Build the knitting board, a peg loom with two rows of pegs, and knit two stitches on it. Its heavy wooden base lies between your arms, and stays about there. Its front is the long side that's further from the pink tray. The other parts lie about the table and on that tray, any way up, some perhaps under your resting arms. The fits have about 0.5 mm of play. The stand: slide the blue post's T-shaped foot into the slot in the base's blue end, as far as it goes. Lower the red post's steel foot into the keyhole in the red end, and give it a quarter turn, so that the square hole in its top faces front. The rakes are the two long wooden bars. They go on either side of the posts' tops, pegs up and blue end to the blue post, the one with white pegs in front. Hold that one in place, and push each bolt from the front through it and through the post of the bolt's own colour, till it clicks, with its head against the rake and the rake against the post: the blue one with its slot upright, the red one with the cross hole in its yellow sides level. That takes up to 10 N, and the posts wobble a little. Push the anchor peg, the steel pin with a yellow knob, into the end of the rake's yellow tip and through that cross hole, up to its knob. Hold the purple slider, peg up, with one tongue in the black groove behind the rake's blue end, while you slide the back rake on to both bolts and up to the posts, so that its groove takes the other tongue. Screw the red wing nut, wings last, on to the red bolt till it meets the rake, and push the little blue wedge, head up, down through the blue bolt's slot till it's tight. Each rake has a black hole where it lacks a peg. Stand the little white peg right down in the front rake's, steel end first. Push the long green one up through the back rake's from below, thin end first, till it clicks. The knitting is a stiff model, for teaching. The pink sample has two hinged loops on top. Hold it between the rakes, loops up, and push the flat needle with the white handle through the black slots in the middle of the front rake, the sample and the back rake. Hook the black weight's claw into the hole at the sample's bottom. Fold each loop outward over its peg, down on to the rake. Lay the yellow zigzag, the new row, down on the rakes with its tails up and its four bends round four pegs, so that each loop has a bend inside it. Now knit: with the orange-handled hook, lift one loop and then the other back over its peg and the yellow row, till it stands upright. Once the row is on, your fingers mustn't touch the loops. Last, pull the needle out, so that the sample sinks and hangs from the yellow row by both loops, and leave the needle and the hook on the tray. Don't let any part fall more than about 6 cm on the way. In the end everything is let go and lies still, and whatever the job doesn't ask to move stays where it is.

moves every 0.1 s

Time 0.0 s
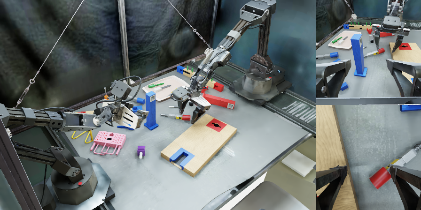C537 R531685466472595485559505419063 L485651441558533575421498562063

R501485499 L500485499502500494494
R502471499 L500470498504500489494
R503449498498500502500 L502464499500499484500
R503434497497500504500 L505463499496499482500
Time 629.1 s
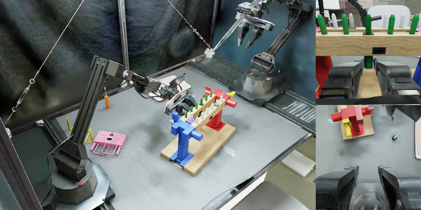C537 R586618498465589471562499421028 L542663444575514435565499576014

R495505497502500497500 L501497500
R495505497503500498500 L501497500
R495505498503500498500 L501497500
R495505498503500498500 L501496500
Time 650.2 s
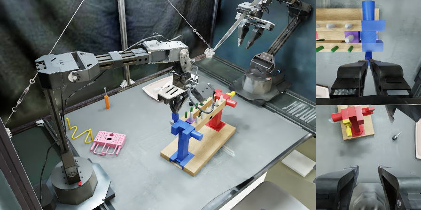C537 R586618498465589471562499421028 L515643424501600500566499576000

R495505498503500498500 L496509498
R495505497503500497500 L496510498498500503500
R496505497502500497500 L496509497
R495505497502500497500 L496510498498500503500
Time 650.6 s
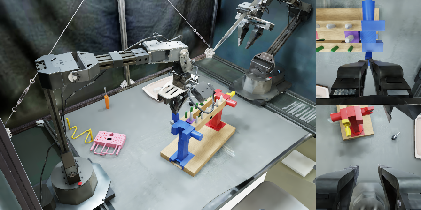C537 R586618498465589471562499421028 L515643424501600500566499576000

R495505497502500498500 L496510498498500503500
R495505497502500498500 L496510498498500503500
R495505498503500498500 L496509497
R495505498503500498500 L498493498499500501500
R495505497502500497500 L499477499500500500500
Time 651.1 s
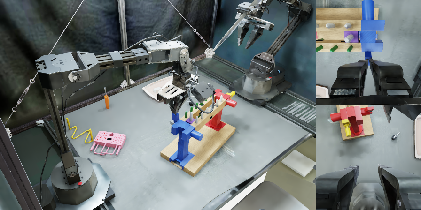C537 R585618498465589471562499421028 L515642423500600500566500576000

R495505497502500497500 L492468507500494498532
R495505498502500497500 L485464514500488497532
R495505498503500498500 L474473520501482496523
R495505498503500498500 L467481523501479496505
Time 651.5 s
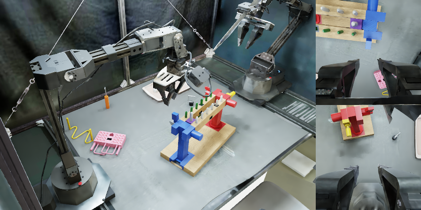C537 R585618498465589471562499421028 L509633428502600500554498584032

R495505498503500498500 L465490521501479496500
R495505497502500497500 L463497519500479497500
R496505497502500497500 L463501516500478497500
R495505497502500497500 L463504515500478496500
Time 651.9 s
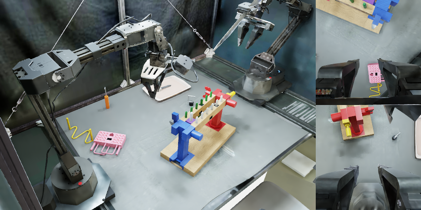C537 R586618498465589471562499421028 L497631434506600502529496596032

R495505497502500498500 L475503509500486497500
R495505498503500498500 L478504507500488498500
R495505497503500497500 L479506505500488498500
R495505497502500497500 L478506506500487498500
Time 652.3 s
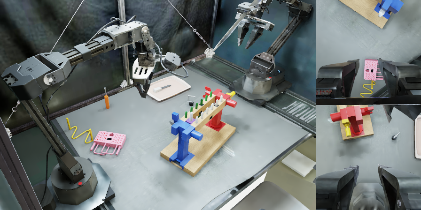C537 R585618498465589471562499421028 L489633437508600504513495599032

R495505497502500498500 L484504505500491499500
R495505497502500498500 L487504503500492499500
R495505497503500498500 L488504501500493499500
R495505498503500498500 L488504502500493499500
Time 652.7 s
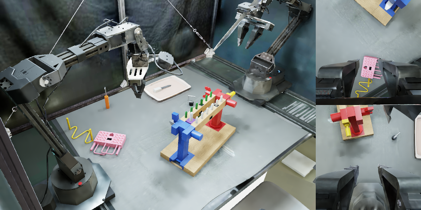C537 R585618498465589471561499421028 L485634438509599505504494600032

R495505497502500497500 L489504502500493499500
R495505497502500497500 L490504502500494499500
R495505498502500497500 L490504502500494499500
R495505497503500498500 L490505502499494499500
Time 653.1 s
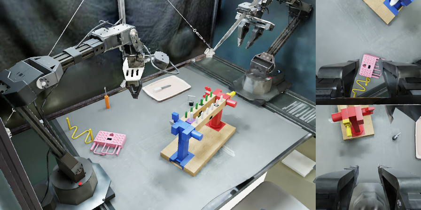C537 R586618498465589471562499421028 L482635439509599506497494600032

R495505498503500498500 L492504501500495499500
R495505497503500498500 L495503501500497500500
R496505497502500497500 L497502500
R496505497502500497500 L497502500
